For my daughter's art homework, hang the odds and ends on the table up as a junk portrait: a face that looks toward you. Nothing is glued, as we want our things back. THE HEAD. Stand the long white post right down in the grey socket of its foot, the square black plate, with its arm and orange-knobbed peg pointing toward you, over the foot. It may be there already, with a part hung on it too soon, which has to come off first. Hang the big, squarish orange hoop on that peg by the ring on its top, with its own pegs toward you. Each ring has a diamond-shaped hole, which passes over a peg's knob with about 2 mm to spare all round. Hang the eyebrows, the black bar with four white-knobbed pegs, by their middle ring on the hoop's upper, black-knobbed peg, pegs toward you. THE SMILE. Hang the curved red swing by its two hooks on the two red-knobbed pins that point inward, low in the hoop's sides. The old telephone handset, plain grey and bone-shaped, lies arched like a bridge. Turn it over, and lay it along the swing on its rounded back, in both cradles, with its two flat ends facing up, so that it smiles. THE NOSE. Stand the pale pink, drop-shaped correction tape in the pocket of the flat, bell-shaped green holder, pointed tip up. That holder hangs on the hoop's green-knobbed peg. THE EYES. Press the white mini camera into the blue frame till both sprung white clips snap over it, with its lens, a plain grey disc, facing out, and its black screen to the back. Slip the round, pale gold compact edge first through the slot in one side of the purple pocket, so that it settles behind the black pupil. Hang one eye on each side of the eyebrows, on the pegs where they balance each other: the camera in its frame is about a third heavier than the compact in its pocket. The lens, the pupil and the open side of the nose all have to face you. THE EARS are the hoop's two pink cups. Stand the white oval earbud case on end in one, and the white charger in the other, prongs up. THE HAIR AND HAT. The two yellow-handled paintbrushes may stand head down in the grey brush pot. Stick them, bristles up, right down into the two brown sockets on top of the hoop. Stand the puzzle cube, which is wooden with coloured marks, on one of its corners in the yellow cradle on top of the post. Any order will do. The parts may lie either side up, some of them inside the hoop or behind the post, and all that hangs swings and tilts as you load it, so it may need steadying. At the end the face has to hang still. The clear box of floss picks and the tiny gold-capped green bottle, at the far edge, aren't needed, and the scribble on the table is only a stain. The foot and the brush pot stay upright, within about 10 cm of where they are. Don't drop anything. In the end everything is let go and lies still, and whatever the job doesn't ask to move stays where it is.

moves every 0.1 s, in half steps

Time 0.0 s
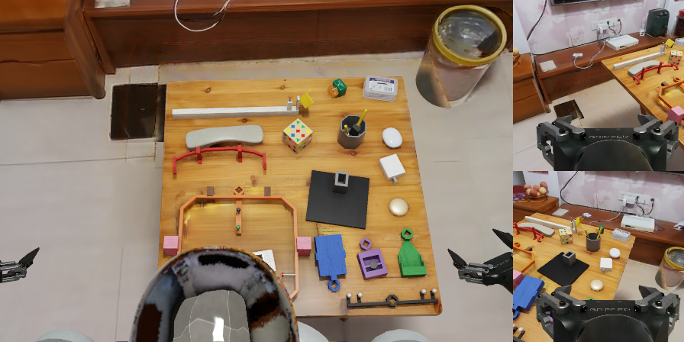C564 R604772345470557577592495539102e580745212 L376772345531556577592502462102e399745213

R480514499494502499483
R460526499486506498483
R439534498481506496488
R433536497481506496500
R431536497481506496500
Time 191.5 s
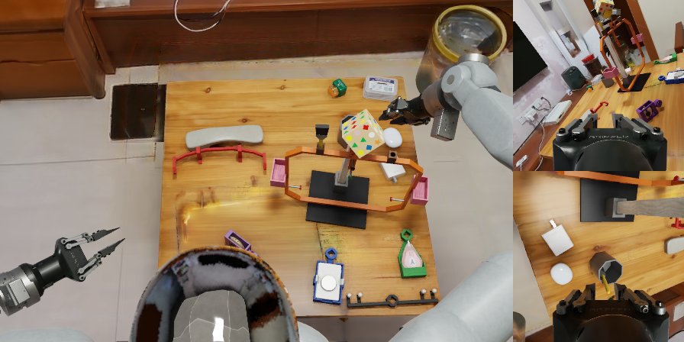C564 R574790424467590529408463509029e610681323 L428769345574530560543547423023e349667258

R487514538511482489500e463488539 L486504498
R477516537511482489500e457484544 L485508496502498500500
R493508521505490491500 L490506497
R495504521505492493500 L496504499
R495504521505490493500 L498502500
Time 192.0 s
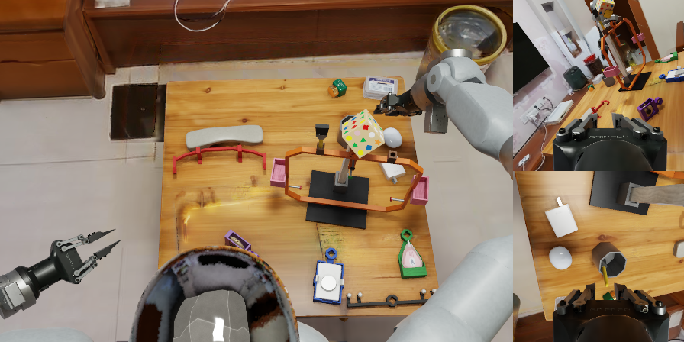C564 R572793430471590531405470497029e604680329 L426769345574530560543547423023e349666258

R486508518505490495500e473488524
R492508515503494496500e473484522 L496502501
R496502513503494494500 L498502498
R494496517504494497500
R494498513504494497500 Le501504490
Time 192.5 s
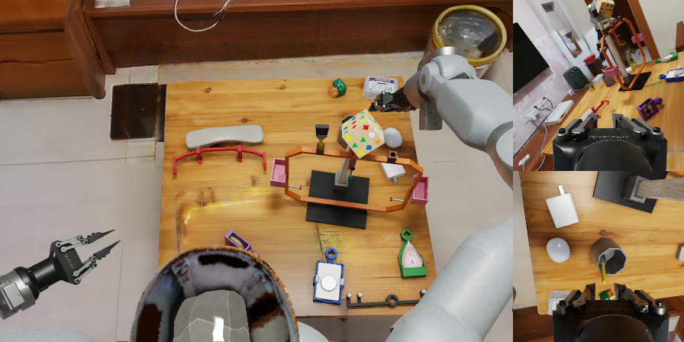C564 R569795434472590532404474490029e598678333 L426770344574530560543547423023e349666258

R496502513504496497500 L498502500e500506488
R493506509502496498500e478488517 L496502503500496500500
R495504507e476484515 L494502503
R499496506
R499494506
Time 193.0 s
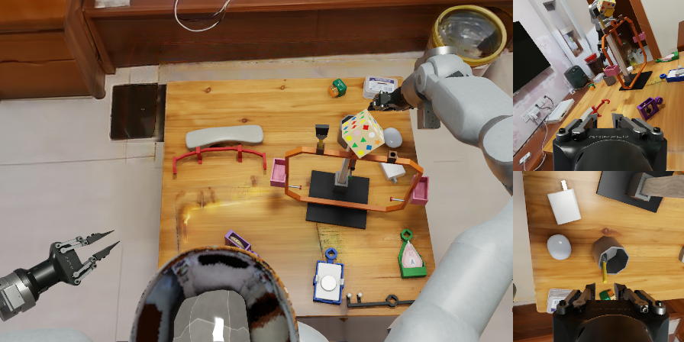C564 R569796435473591532404476487029e595677336 L426770344573530561544547424023e349667256

R497494504
R496494503
R496496503
R496496503
R496496503
R496496503
R496496503
R496496503
R496496503
R496496503
R496496503
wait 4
R495516505502500500500
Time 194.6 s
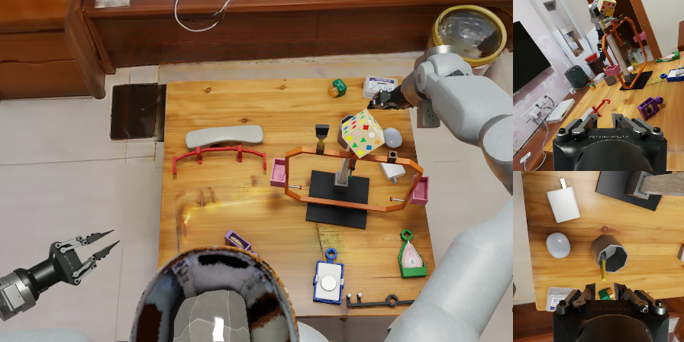C564 R568796436473590533404476487029e594677336 L426770344573530561545547424023e349667256

R491532509
R489544506
R491538507
R493530509500500498500
R499518504
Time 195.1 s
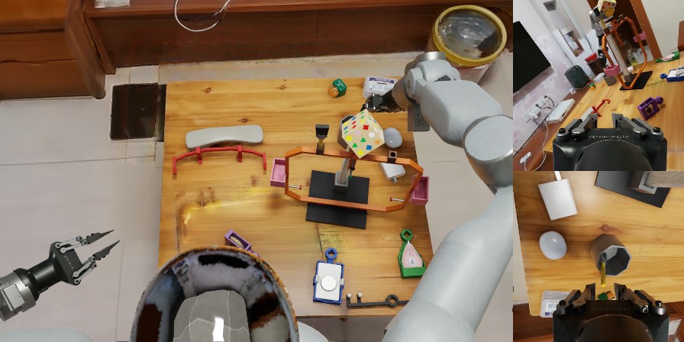C564 R566803438473590534404477487029e591682339 L426770344573530561545547424023e349667256

R498516502
R501516504e481504511
R496518503e479504513
R502516502
R503512504
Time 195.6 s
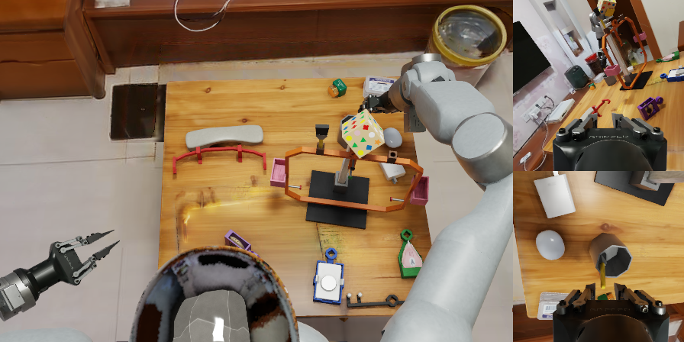C564 R565806440474590534404477486029e587684341 L426770344573530561545547424023e349667256

R500514502
R498514502
R500512500
R500508498
R500504500
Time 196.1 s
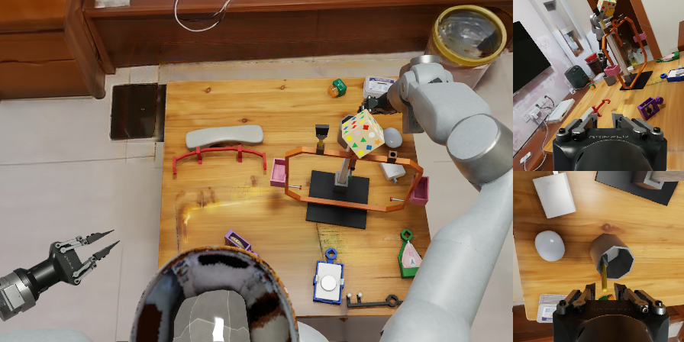C564 R565808440474590534404477487029e586686342 L426770344573530561545547424023e349667256

hold
hold
R502504498
R500504498
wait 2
R500504498500500500471
R500508500500500500471
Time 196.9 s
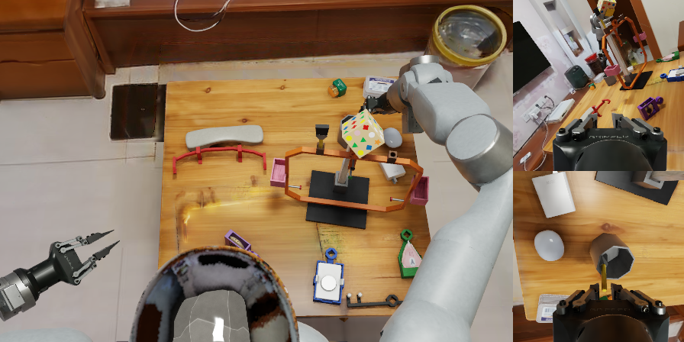C564 R565808440474590534404477487018e586686342 L426770344573530561545547424023e349667256

R500506500500500500482
R500506498500500500493
R499506496500500500493
R501504496500500500493
R501504496
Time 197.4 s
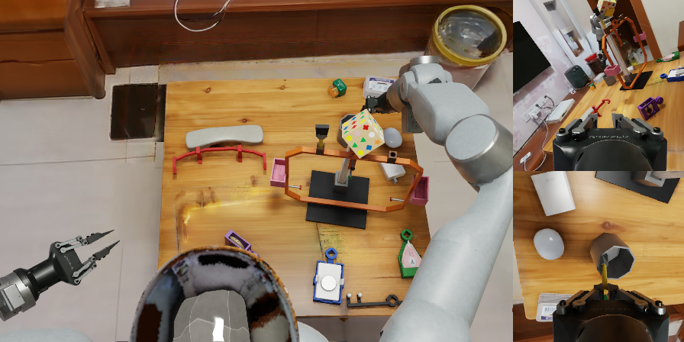C564 R564808441474590535404477486008e586686342 L426770344573530561545547424023e349667256

R501506494
R501506494
R501504494
R501504494
R501506494
R501504496
R501504494
R501506494
R501484496
R501462496
R502442500
R502438502
R502440498
